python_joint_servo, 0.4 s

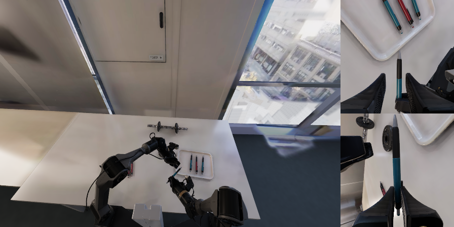R joints 79 93 -15 51 -49 71, 187 -38 84, 70 52 -49, -33 -37 -87, 9. L joints -40 113 -86 -35 61 15, 263 -56 124, -18 -46 -87, -58 -67 47, 30. Camera -100 -42 952, 71 4 -71, 6 -100 1
right.servo_j([1.379, 1.622, -0.267, 0.884, -0.863, 1.234])
right.gripper.move(0.009)
left.servo_j([-0.704, 1.967, -1.505, -0.614, 1.066, 0.262])
left.gripper.move(0.030)

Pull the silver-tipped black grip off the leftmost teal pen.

right.servo_j([1.380, 1.622, -0.267, 0.884, -0.863, 1.232])
right.gripper.move(0.000)
left.servo_j([-0.743, 1.992, -1.484, -0.628, 0.997, 0.260])
